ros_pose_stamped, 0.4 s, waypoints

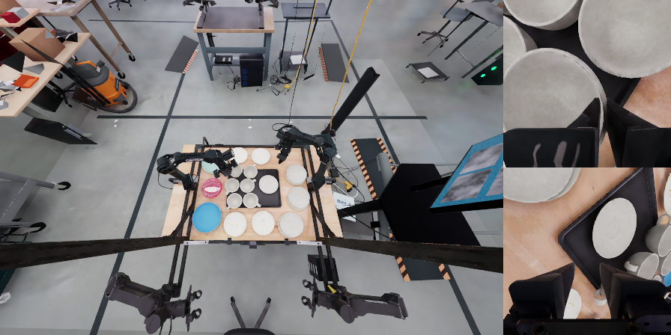R 161 -204 129, -49 27 -83, -71 43 56, 30. L 84 167 92, -14 -32 -94, -47 85 -22, 4. Camera -301 4 1055, 41 0 -91, 0 -100 0
right_pose: {position: {x: 0.1606, y: -0.2043, z: 0.1287}, orientation: {x: 0.474, y: -0.831, z: -0.249, w: 0.150}}
right_gripper: {position: 0.0303}
left_pose: {position: {x: 0.0842, y: 0.1670, z: 0.0924}, orientation: {x: 0.229, y: -0.957, z: 0.143, w: 0.106}}
left_gripper: {position: 0.0041}

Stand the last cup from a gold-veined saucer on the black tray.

right_pose: {position: {x: 0.1604, y: -0.2044, z: 0.1287}, orientation: {x: 0.474, y: -0.831, z: -0.250, w: 0.150}}
right_gripper: {position: 0.0304}
left_pose: {position: {x: 0.0849, y: 0.1672, z: 0.0826}, orientation: {x: 0.228, y: -0.957, z: 0.152, w: 0.100}}
left_gripper: {position: 0.0000}
